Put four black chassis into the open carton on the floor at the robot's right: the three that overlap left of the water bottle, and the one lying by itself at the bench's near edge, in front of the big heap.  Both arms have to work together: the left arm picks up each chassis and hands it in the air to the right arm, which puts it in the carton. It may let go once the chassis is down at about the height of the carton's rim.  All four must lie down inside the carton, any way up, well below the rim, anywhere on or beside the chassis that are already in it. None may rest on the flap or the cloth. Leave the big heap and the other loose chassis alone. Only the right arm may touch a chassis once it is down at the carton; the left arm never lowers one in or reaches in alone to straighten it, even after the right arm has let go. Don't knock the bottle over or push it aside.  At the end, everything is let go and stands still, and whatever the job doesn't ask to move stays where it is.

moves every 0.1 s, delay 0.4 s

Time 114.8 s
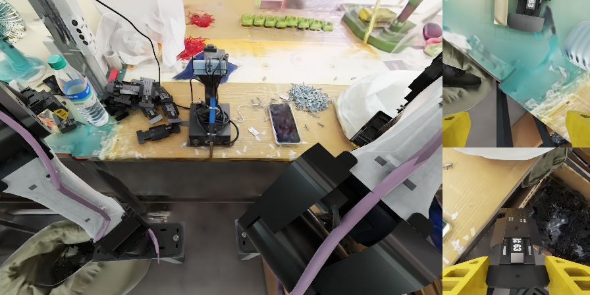C559 R586601304525594523563503422043 L394612329507599514569485571074

R533571451493517500490 L475507534499511509500
R529574452492516498490 L480506528498509507500
R528575453492515497490 L483505522498508506500
R525576454491514495490 L485505517498506505500
R523577455491514493490 L488505513498506505500
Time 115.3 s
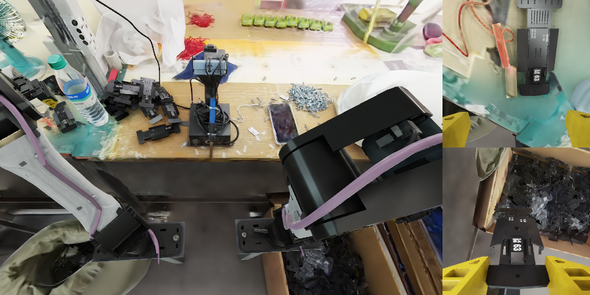C559 R602627285521597507532500405043 L379615343500599516579490561074

R519578457490513491490 L491505509498505504500
R517578458489512490490 L494504506498504503500
R514578460487511488490 L495504504499503503500
R512577462486510486490 L495503503499503503500
R509576464485509485490 L495503503499503503500
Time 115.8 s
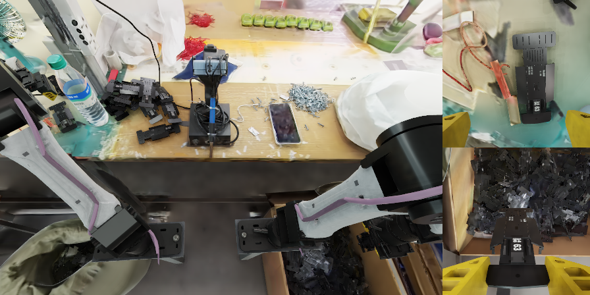C559 R610658268520598496511494401043 L374616351496599515583494556074

R507575464485509484490 L495503503499503502500
R510572464484508483490 L496503504499502502500
R512570464483508482490 L497503503
R508559467484507484490 L498501501
R502549471485506487490 L498500501
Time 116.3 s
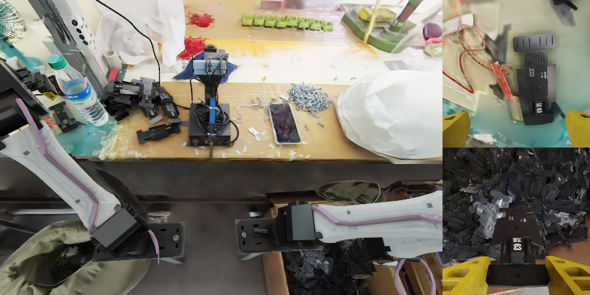C559 R610694256525595483498483402043 L373617351496599514583496555074

R498535475487505491490 L498499501
R494528479488504494490
R489516485491503498490
R485507489493503501490
R483502492495502503540
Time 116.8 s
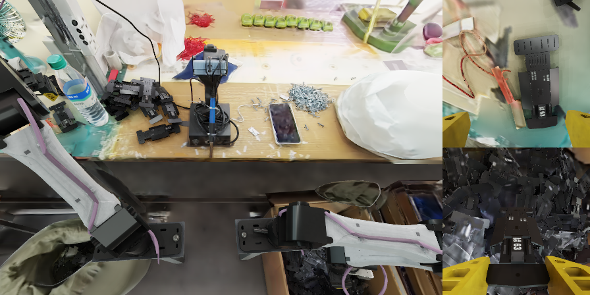C559 R614723247539586468486471405043 L373617352495599513585498553074

R481502493496502504540
R480503494496502505540
R479504494497502506510
R480505496498502506506
R483505498499502505500
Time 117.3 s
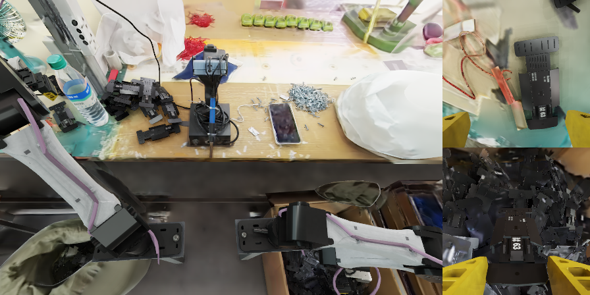C559 R618728244546580462482467407064 L373617352494599513585498553074

R489504500499501503500
R495502501
R498501501
hold
hold
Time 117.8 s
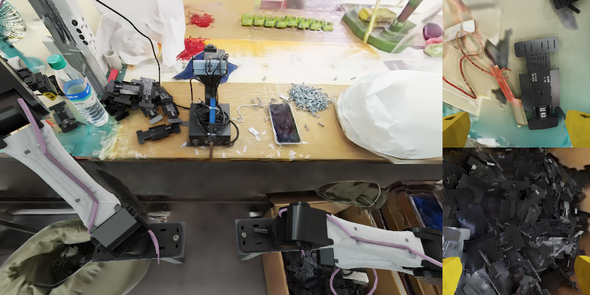C559 R613728242542581459481463409090 L372617352494599513585498553074

hold
hold
hold
hold
hold
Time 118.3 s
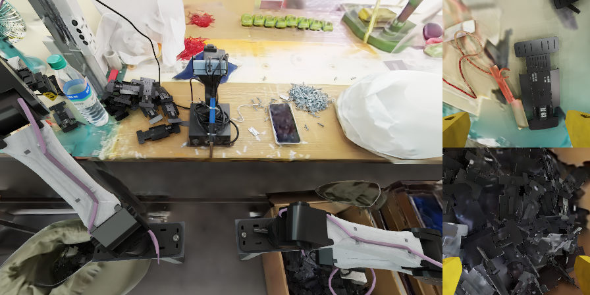C559 R612728242541581458481463409090 L372617352494599513585498553074

hold
hold
hold
hold
hold
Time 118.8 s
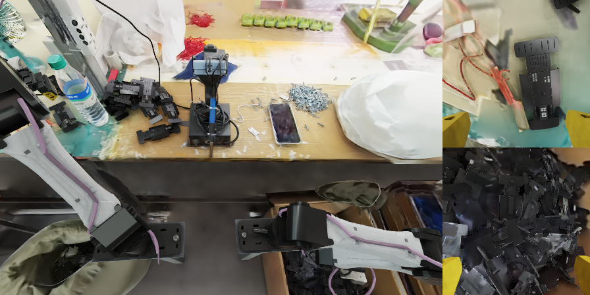C559 R612728242541581458481463409090 L372617352494599513585498553074

hold
hold
hold
hold
R501489504502499501500 L504508503498498498500
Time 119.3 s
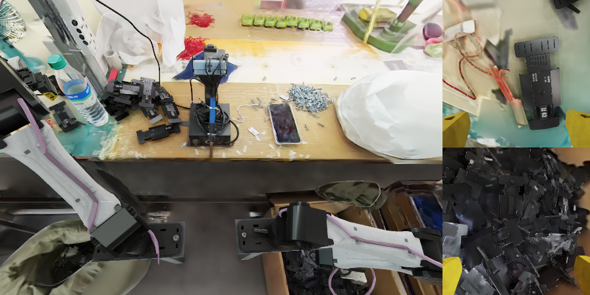C559 R612728242541581458481463409090 L372617352494599513585498553074

R501477507504498503500 L508515506496496497500
R505455513507497504500 L513524509493493495500
R520435516508496501500 L517530510491491494500
R528422519510495500500 L517530507491491495500
R525420522512495502500 L515528503491491496500
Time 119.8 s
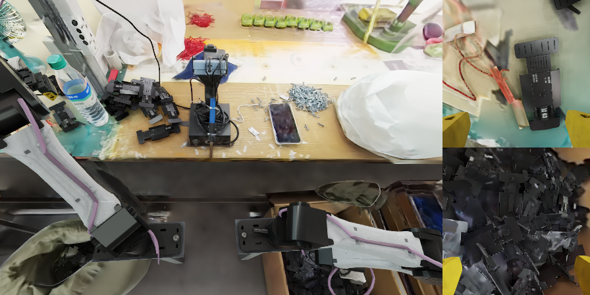C559 R610728243539582459482463409090 L372618353494599513584498554074

R513423525513495506500 L509523498493492498500
R503427528513495510500 L506521495494494498500
R495429531513494512500 L504519494495495499500
R489431533513493514500 L504519494496496499500
R481432535512491514500 L504516494496498499500
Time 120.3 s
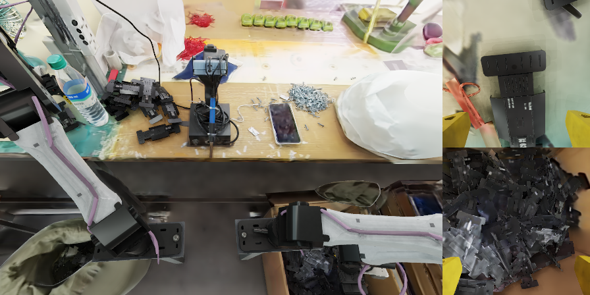C559 R614701248537587469490470405090 L377629358500600506580497560074

R475434537512490515500 L504512495496498499500
R470435539511488515500 L503508495497499500500
R470435540510487515500 L504507495497499499500
R470433541508486512500 L504506495497499499500
R469431543507485510500 L504505494497499499500
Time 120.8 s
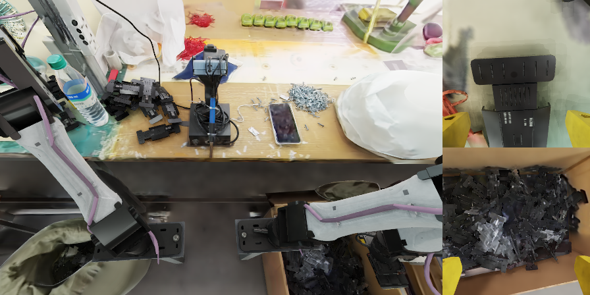C559 R618669258535592483501481402090 L378633358500600504577497563074

R465432544507484508500 L504505494497499499460
R463433544506483507500 L504504496497500499460
R461434544506483506500 L502500499499500500460
R460435544505482504500 L502500500499500500460
R456436544506481503500 L501500500500500500460
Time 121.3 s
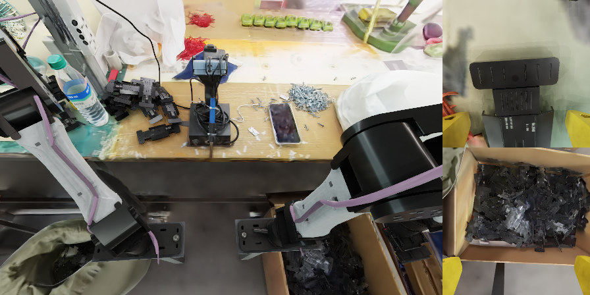C559 R611642274529596496521490403090 L378635357500600503577498564065

R453437543506480502500 L501500499500500500460
R448440541507478501500 L501491499501499499490
R444443540507476499500 L501483498501498498490
R438449537508472498500 L502468489503496495490
R434453535509470498500 L503453481505494494490
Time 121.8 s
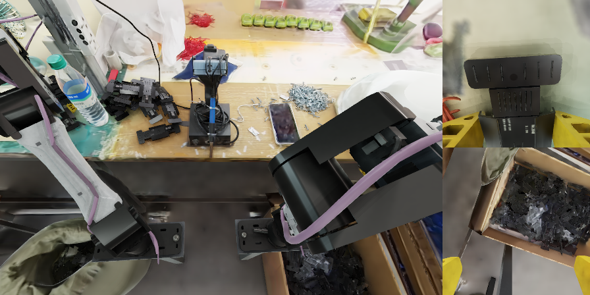C559 R600617293528596509547495412090 L378635357500600501577499564049

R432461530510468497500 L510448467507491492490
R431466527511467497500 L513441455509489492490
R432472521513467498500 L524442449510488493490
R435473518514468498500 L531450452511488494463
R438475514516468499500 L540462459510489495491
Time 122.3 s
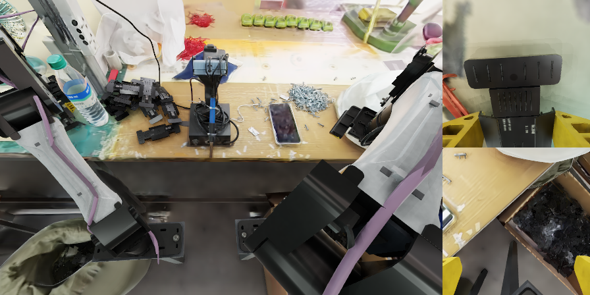C559 R578598311524593527579497439090 L380632354505600501575496566049

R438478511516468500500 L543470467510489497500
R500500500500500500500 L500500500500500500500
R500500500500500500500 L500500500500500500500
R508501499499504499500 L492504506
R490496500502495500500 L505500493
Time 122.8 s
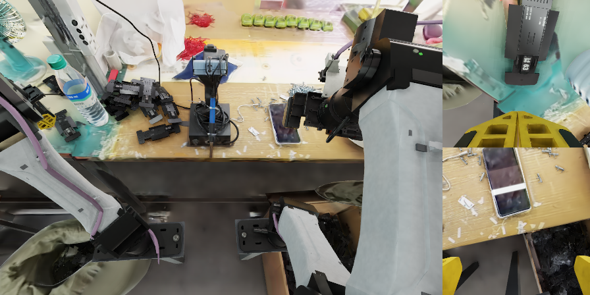C559 R551590320509588548599498485090 L392617333515599507563485576000

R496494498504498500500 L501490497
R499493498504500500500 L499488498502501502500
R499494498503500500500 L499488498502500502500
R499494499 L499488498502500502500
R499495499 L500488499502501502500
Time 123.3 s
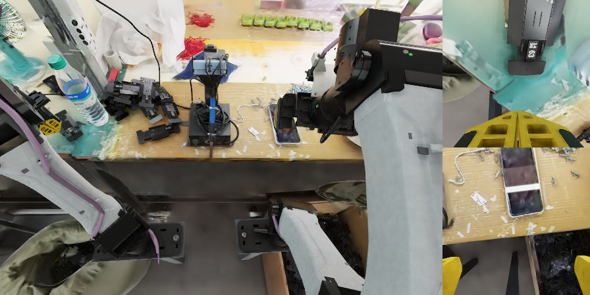C559 R548591320506588547600498490090 L394619331517598506561484578000

R499496499 L500490499502501502500
R499497500 L500494500
R499498501 L499498501
R499498501
R499498501
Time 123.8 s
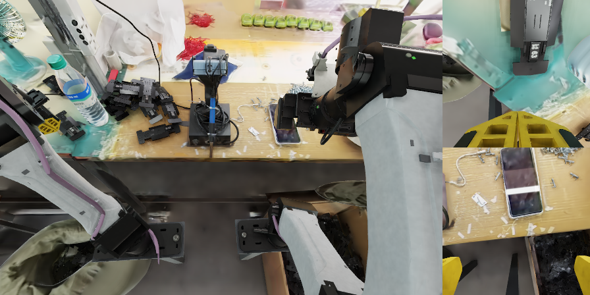C559 R548590320507587549600498490090 L394617331516598507561484578000

R500498501
R500498501
R500498501
R499498501
R499498501
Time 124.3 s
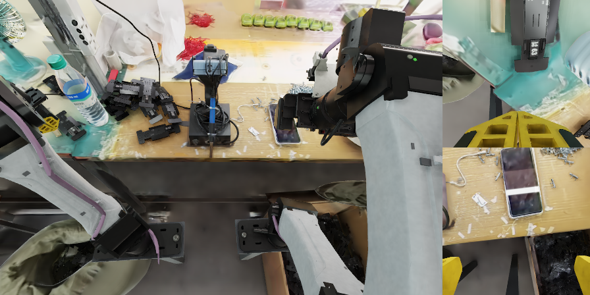C559 R548590320507587549600498490090 L394616331516598508562484577000

hold
hold
hold
hold
hold
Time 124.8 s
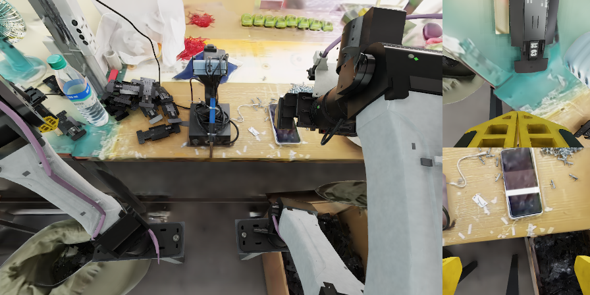C559 R548590320507587549600498490090 L394616331515599508562484577000

hold
hold
hold
hold
hold
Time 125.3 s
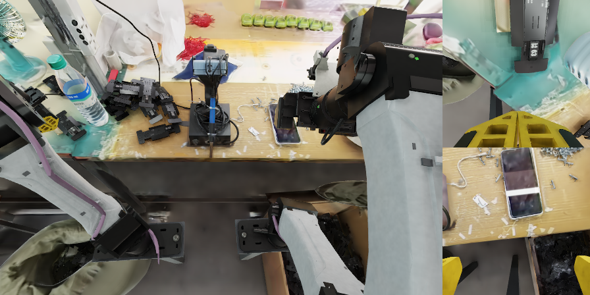C559 R548589320507587549599498490090 L394616331515599508562484577000

hold
hold
hold
hold
hold
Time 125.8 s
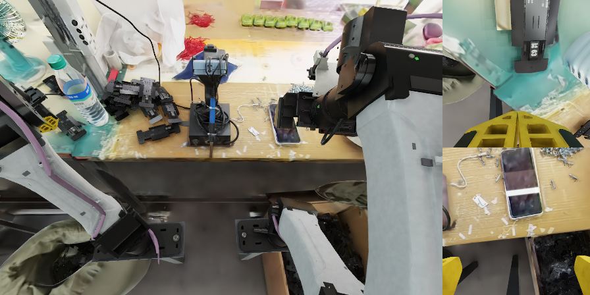C559 R548589320507587549599498490090 L394616331515598508562484577000

hold
hold
hold
hold
hold
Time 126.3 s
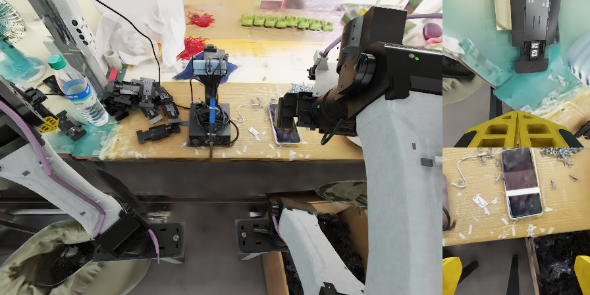C559 R548589320507587549599498490090 L394616331516598508562484577000

hold
hold
hold
hold
hold
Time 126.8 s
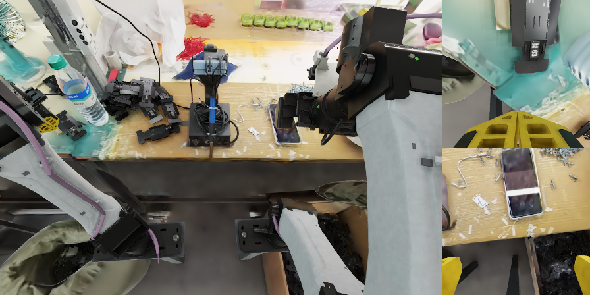C559 R548589320507587549599498490090 L394616331516598508562484577000

hold
hold
hold
hold
hold
hold
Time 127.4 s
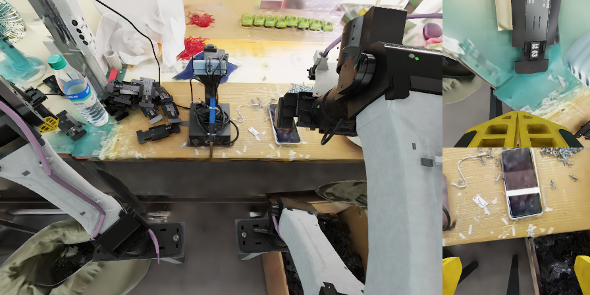C559 R548589320507587549599498490090 L394616331515598508562484577000

hold
hold
hold
hold
hold
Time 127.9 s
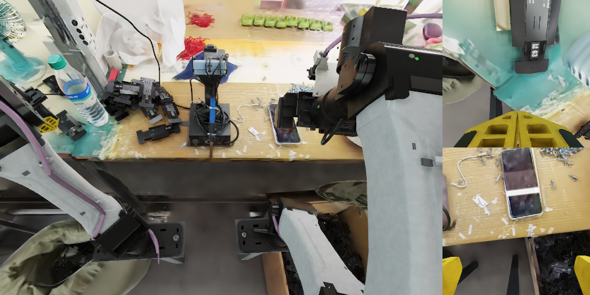C559 R548589320507587549599498490090 L394616331515598508562484577000

hold
hold
hold
hold
hold
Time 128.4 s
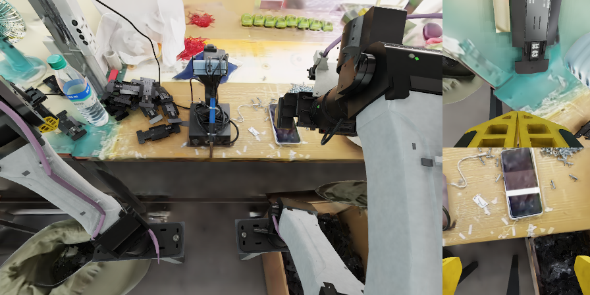C559 R548589320507587549599498490090 L394616331515598508562484577000

hold
hold
hold
hold
hold
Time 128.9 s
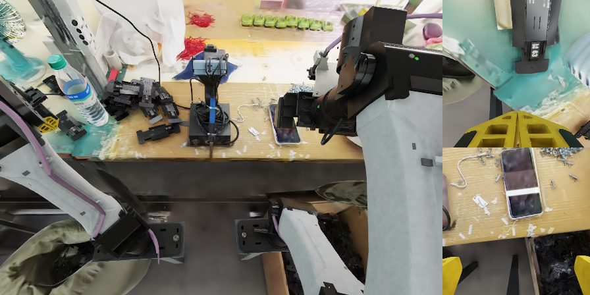C559 R548589320507587549599498490090 L394616331515598508562484577000

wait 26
L493500504500499501540
L486500508499497503540
L475500514499495505540
L468501517497494506535
L467501519496493508527
L471502519494492508510
L481501516493493508500
L487500515493494508500
L494500512493495508500
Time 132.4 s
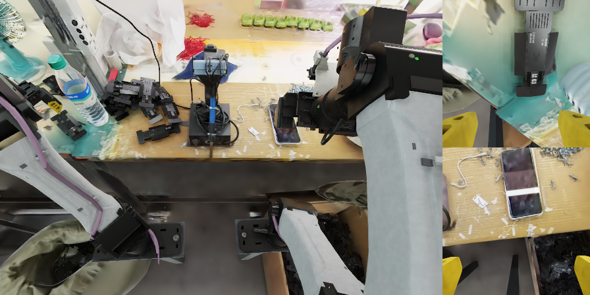C559 R548589320507587549599498490090 L385616338510599510560486579068

L496501510493495507500
L497501504494496505500
L498501500495497503500
L500501496496498502500
L500501496496498501500
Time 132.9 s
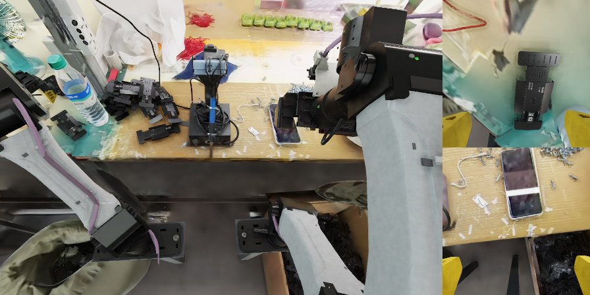C559 R548589320507587549599498490090 L377616346500600507556494583072

L500501497497499501500
L500501497497499501500
L501501498
hold
hold
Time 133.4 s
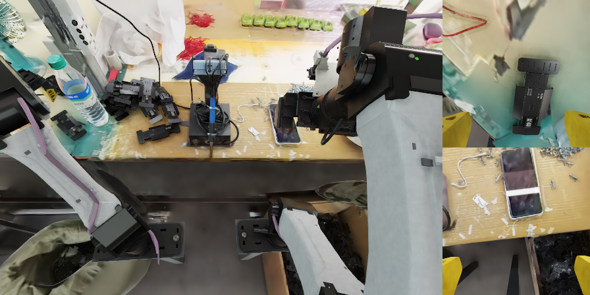C559 R548589320507587549599498490090 L376617347497600505554498584072

hold
hold
hold
hold
hold
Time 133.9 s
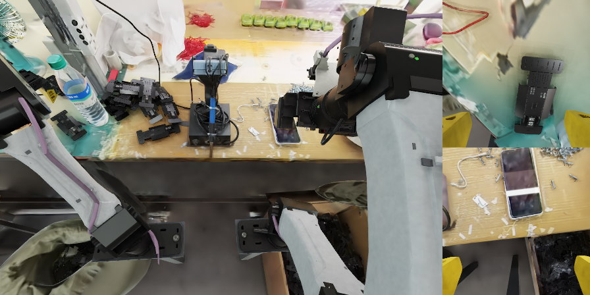C559 R548589320507587549599498490090 L377617346496600502553500585072

hold
hold
hold
hold
hold
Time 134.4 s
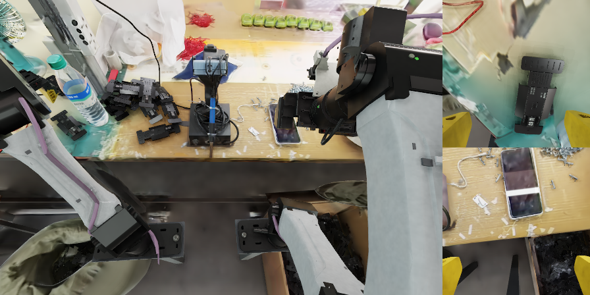C559 R548589320507587549599498490090 L377617346496600502553500585072

hold
hold
hold
hold
hold
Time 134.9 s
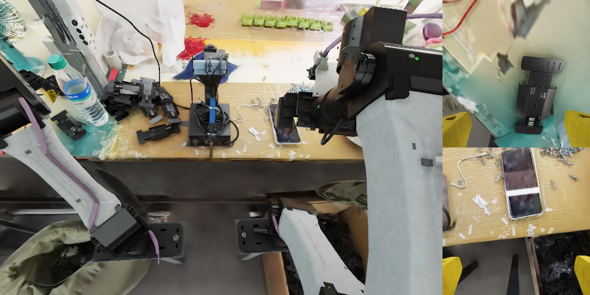C559 R548589320507587549599498490090 L377617346496600502553500585072

hold
hold
hold
hold
hold
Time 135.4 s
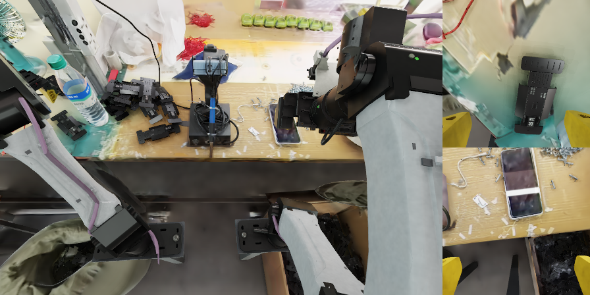C559 R548589320507587549599498490090 L377617346496600502553500585072

hold
hold
hold
hold
hold
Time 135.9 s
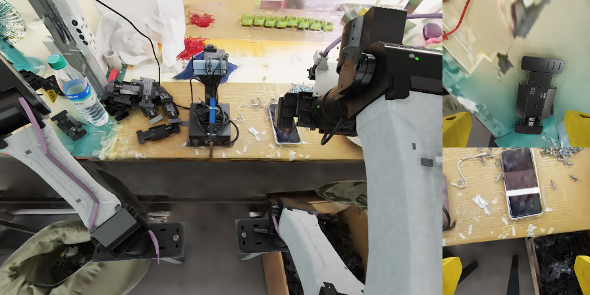C559 R548589320507587549599498490090 L377617346496600502553500585072

hold
hold
hold
hold
hold
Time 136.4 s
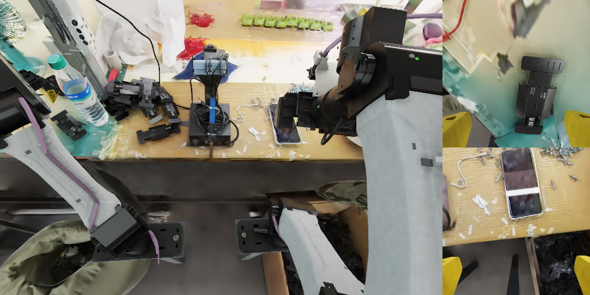C559 R548589320507587549599498490090 L377617346496600502553500585072

hold
hold
hold
hold
hold
